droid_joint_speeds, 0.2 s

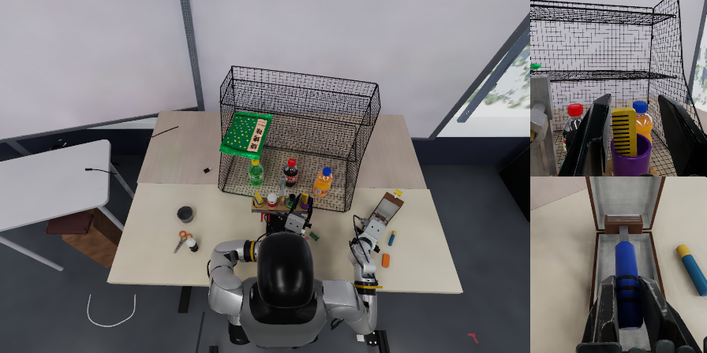R joints 6 -28 -18 -26 53 42 -44, 271 -340 44, 68 -53 -50, -62 -79 -1, 16. L joints -53 18 -69 -24 -35 8 69, 297 -82 223, 89 -37 28, -38 -93 -1, 34. Camera -150 38 1027, 55 1 -83, 0 -100 -1

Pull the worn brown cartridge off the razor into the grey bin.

[0.11, -0.10, -0.11, -0.45, 0.18, 0.17, -0.06, 1.00, -0.23, 0.18, 0.28, -0.62, -0.60, 0.55, 0.10, 0.57]
